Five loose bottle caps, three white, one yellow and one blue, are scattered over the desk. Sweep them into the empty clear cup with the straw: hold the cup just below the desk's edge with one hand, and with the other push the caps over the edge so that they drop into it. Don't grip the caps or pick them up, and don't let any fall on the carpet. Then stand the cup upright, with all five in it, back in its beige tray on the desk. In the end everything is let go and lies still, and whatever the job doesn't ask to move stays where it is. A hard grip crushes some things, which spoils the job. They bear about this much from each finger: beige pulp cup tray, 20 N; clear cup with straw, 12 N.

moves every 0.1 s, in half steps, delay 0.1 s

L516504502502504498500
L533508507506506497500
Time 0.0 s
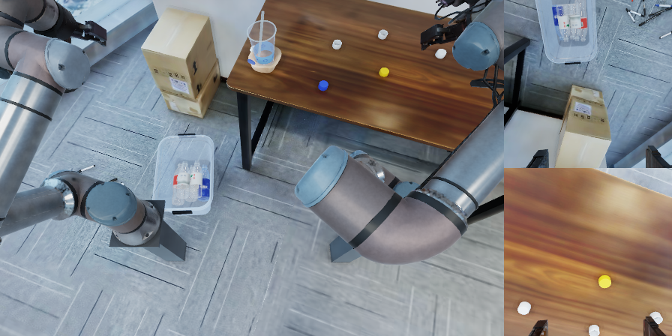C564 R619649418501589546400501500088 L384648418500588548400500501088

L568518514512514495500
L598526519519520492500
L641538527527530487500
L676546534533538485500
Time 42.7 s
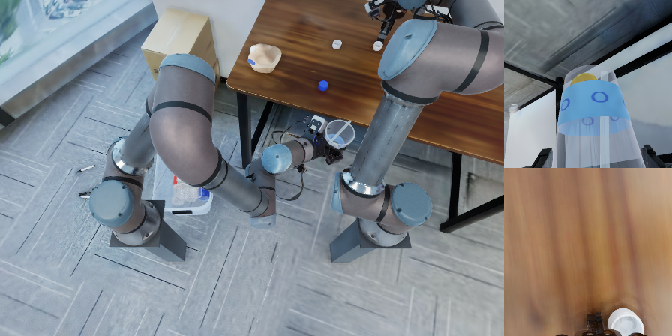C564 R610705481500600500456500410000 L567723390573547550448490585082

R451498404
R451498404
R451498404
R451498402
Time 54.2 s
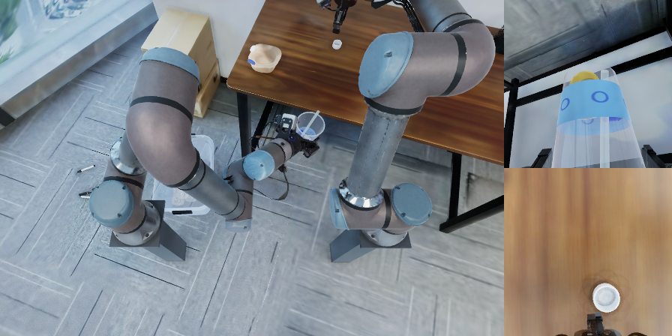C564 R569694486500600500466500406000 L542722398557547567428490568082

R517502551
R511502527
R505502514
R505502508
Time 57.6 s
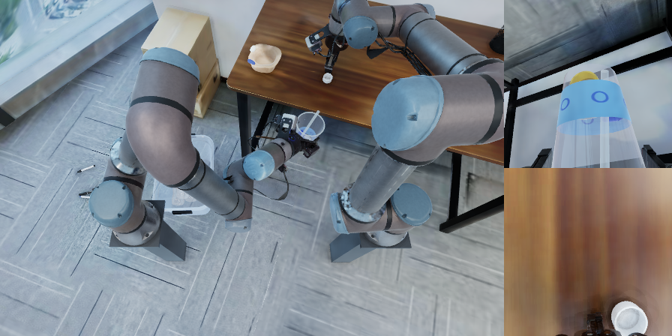C564 R559704444500600500467500406000 L542722398557547567428490568082

R462500397
R464500397
R464500399
R464500399
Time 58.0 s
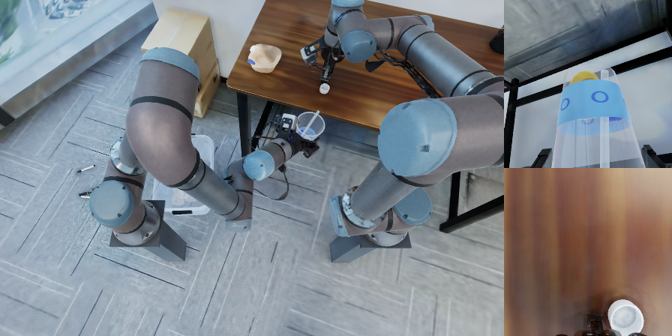C564 R554704432500600500467500406000 L542722398557547567428490568082

R465500403
R467500407
R472500418
R475500428
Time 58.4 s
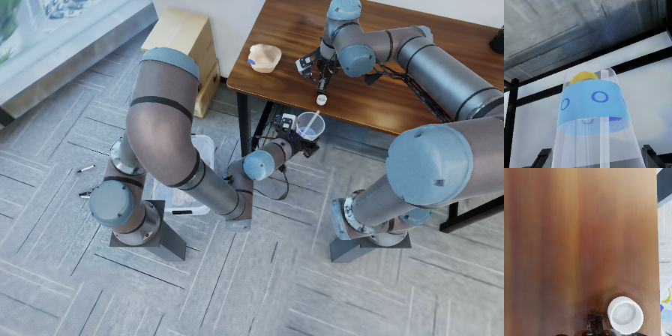C564 R550704421500600500467500406000 L542722398557547567428490568082

R478500436
R480500442
R481500446
R481500448
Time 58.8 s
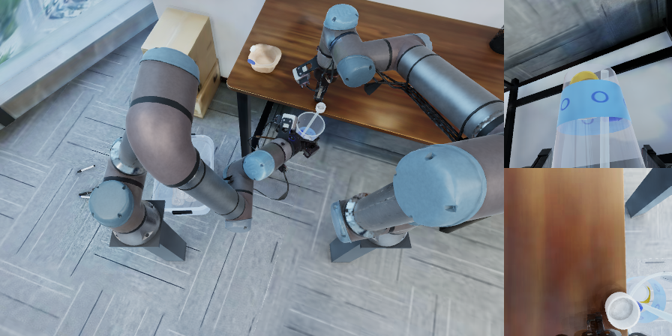C564 R548704414500600500467500406000 L542722398557547567428490568082

R486502459
R489502473
R494502482
R497500490
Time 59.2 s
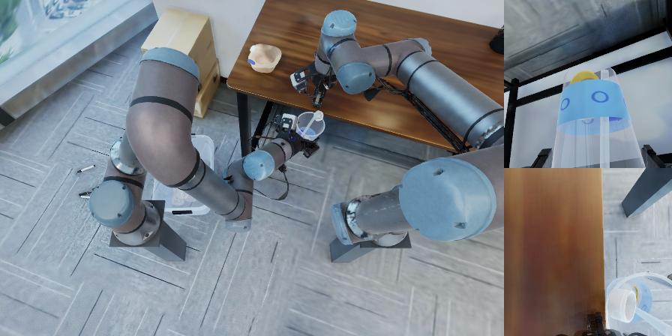C564 R546704410500600500467500406000 L542722398557547567428490568082

R497500494
R500500496
hold
hold
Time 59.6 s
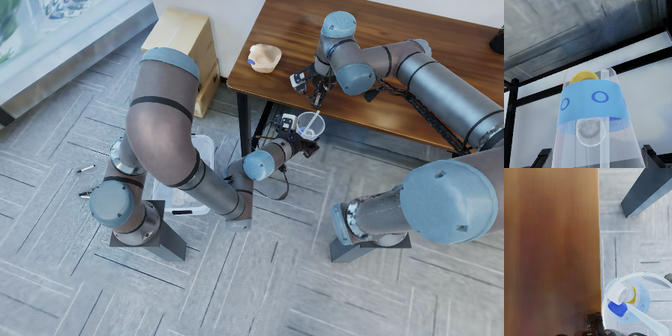C564 R546704409500600500467500406000 L542722398557547567428490568082

hold
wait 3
R505486510500500500540
R512474519500500500540
R528444542500500500540 L495496488
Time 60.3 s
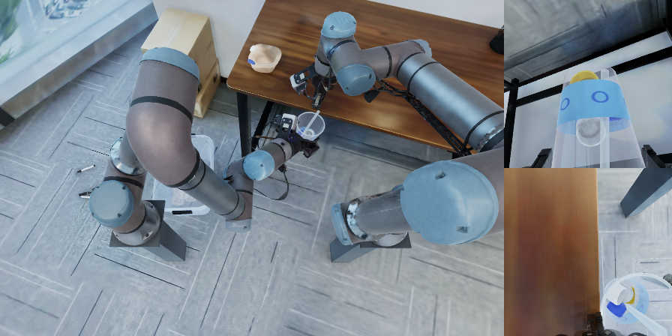C564 R546704409500600500467500406000 L542722398557547567428490568082

R542418560500500500540 L492492477
R571396574500506500540 L492466475
R596380579500510500540 L494440476
R631380572500520500540 L494412482
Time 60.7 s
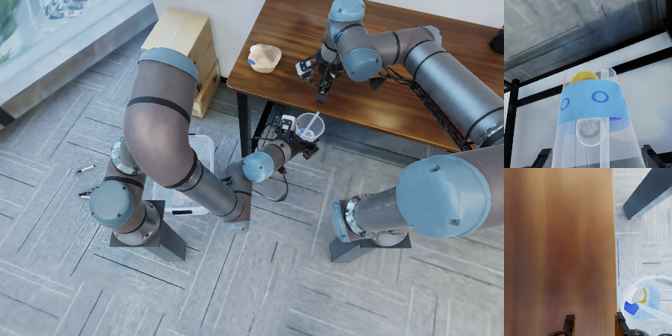C564 R551695415500600500466500406040 L542721396557547567428490568082

R660384561500528500540 L497390490
R681390549500536500536 L497358494
R695394542500540500521 L498330496
R700398538500542500509 L500306500
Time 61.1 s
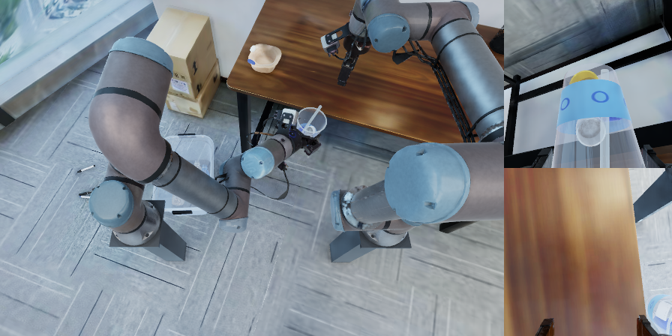C564 R571680424500600500455500411080 L541707394557547567428490568082

R704400535500544500507 L498290502
R692406532500542500500 L482288528500500496500
R680412529500540500500 L467292551499500494500
R649430524500532500500 L441334598499500490500
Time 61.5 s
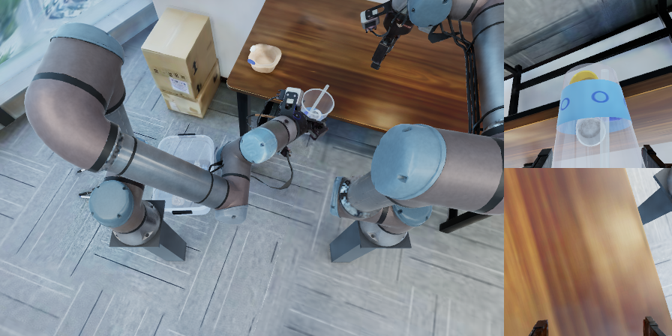C564 R592670428500600500441500419087 L541686395557547567428490568082

R620444519500526500500 L418374636501500488500
R582462512500516500500 L401420668501500484500
R549476509500510500500 L391454687501500484500
R527486506 L384474698502500482500
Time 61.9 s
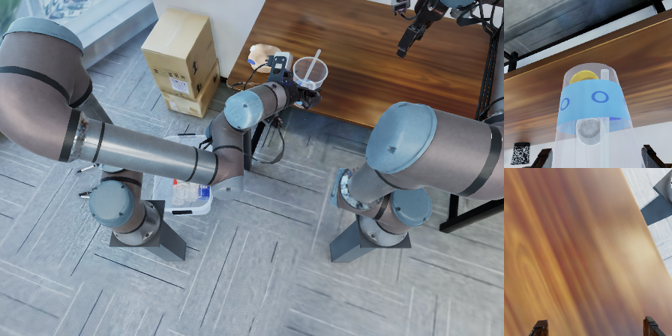C564 R608662430500600500432500427087 L531669413560544567427495568082

R514494505 L380488702502500482500
R508496503 L380496702502500482500
R504498502 L380498702502500482500
L391496683502500484500
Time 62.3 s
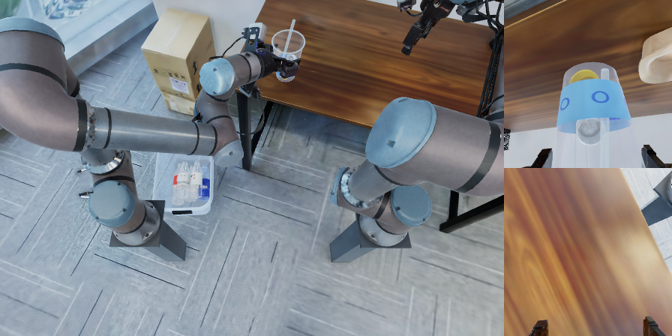C564 R610662430500600500431500428087 L519668434562540567427499568082

L401498666503500486500
L420498634501500488500
L438498606501500490500
L458498570501500494500
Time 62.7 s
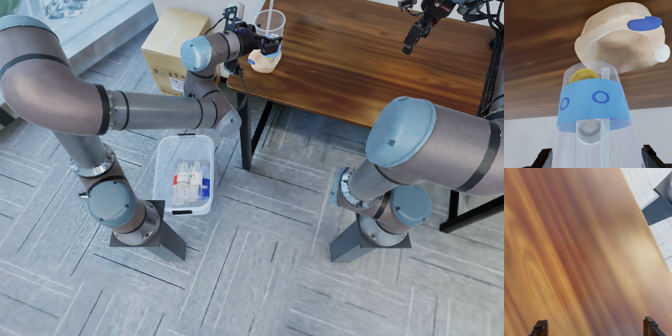C564 R610661431500600500431500428087 L506668456565536567427504568082

L474498543
L486498523
L493498511
L497498506
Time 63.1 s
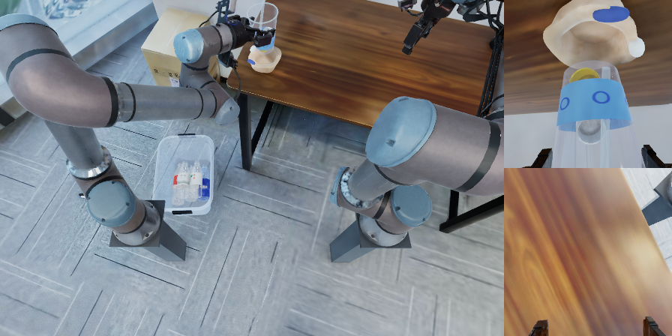C564 R610661431500600500431500428087 L503668461565535567427505568082

hold
hold
hold
hold
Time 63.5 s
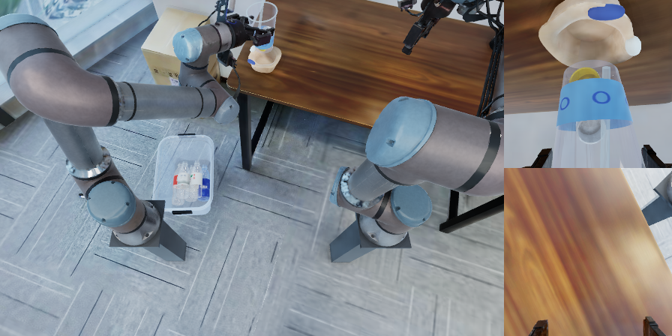C564 R610662431500600500431499428087 L503667461565534568427505568082

hold
L502514498502500498500
L502530498505500493500
L504548500507500491500
L502564500511498489500
L506566499509498489500
L508562499507498491500
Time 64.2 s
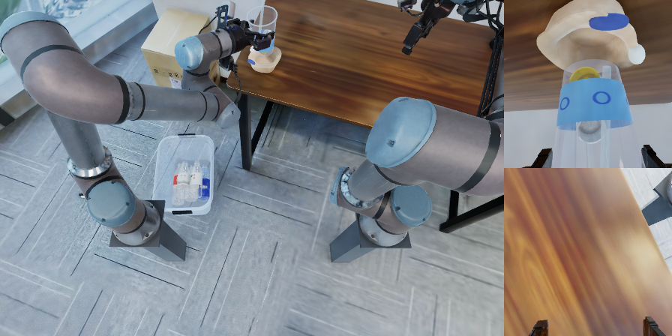C564 R610661431500600500431500428087 L503673461566529569427505568082

L510556499506500495500
L512550497
L512544497
L512542497
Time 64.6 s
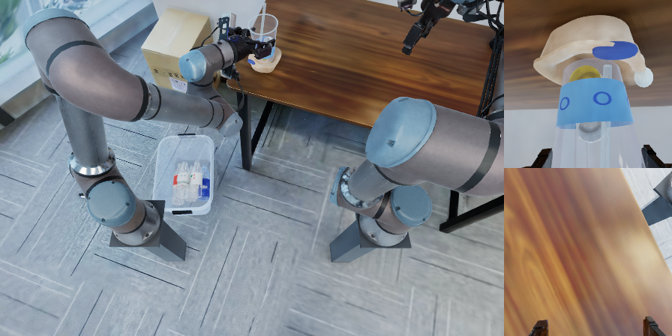C564 R610661431500600500431500428087 L505679461567526570427505568082

L508540497
L506538499
L502528500
L502520500
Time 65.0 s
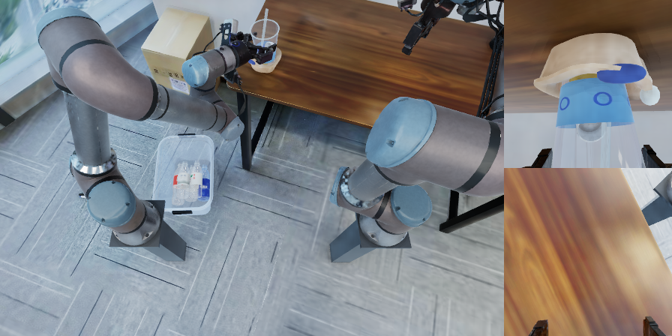C564 R610661431500600500431500428087 L506683461567526570427505568082

L500512500
L500508498
L500506498
L500504498
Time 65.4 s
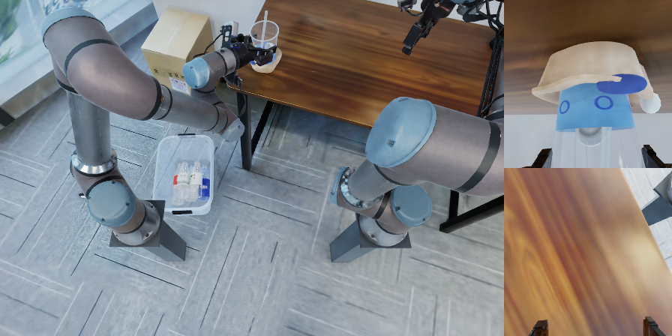C564 R610661431500600500431500428087 L506685461567526570427505568082

hold
hold
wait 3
L500500500500500500506
L500500500500500500506
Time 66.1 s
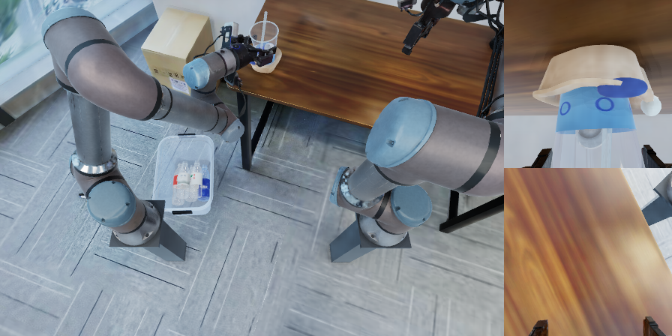C564 R610661431500600500431500428087 L506685461567526570427505568082

L500500500500500500506
L500500500500500500506
L489496491
L480492480
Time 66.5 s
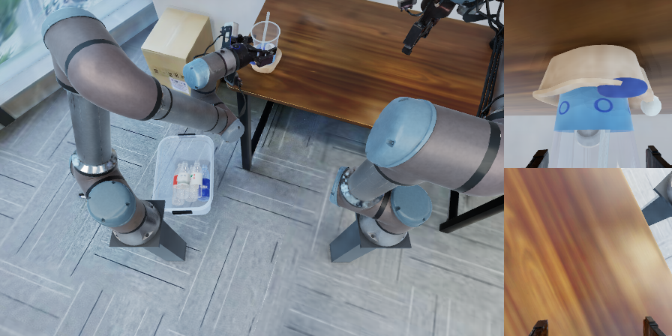C564 R610661431500600500431500428087 L506685461567526570427505568088

L467486467
L458480456
L442470439
L429462426
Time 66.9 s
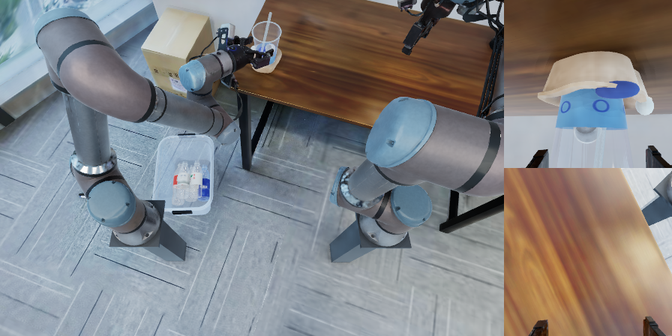C564 R610661431500600500431500428087 L502684458567526570427505568088

L418442413
L409426406
L409412406
L411404408
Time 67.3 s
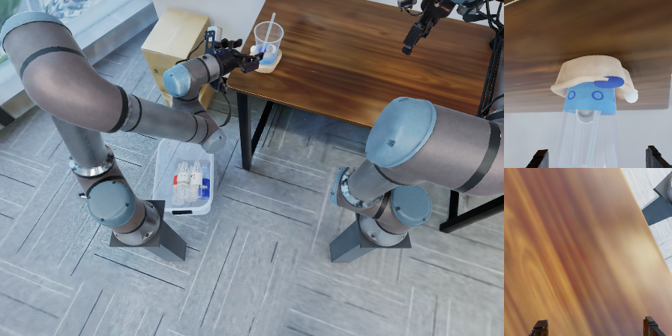C564 R610661431500600500431500428087 L493678448567526570427505568088

L424414423
L438426437
L458448458
L474468474
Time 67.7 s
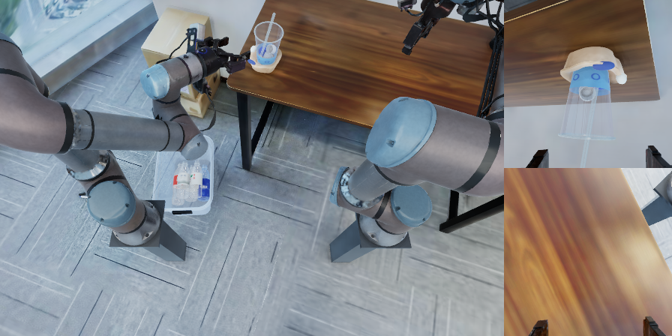C564 R610661431500600500431500428087 L483666438567526570427505568088

L487482485
L493492493
L496496496
hold
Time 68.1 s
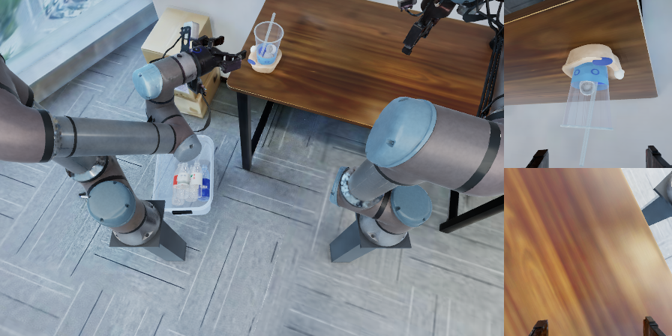C564 R610661431500600500431500428087 L482665436567526570427505568088

hold
hold
hold
hold
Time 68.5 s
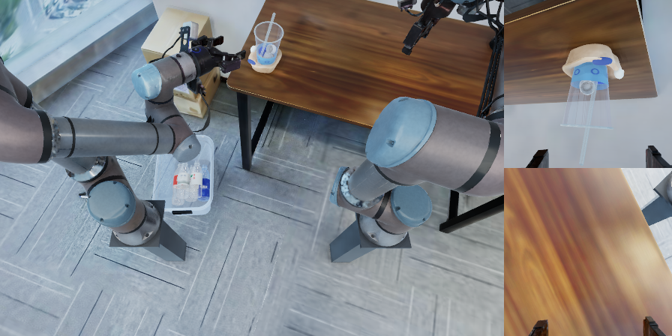C564 R610661431500600500431500428087 L481664436567526570427505568088

hold
hold
hold
hold
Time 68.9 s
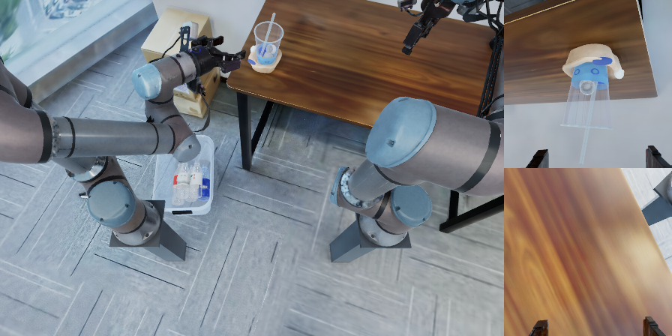C564 R610661431500600500431500428087 L481664436567526570427505568088

hold
hold
hold
hold
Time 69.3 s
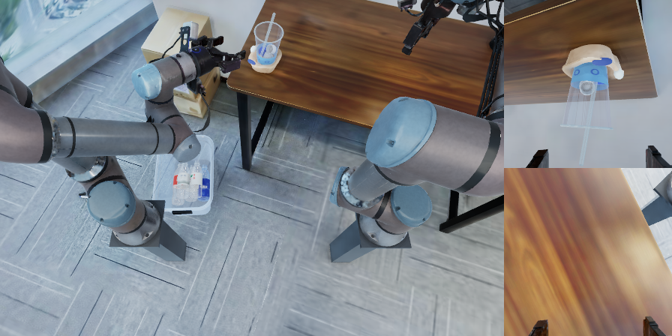C564 R610661431500600500431500428087 L481664436567526570427505568088

hold
hold
hold
hold
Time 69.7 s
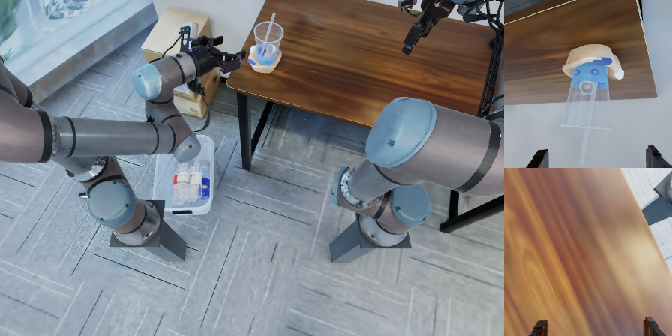C564 R610661431500600500431500428087 L481664436567526570427505568088

done
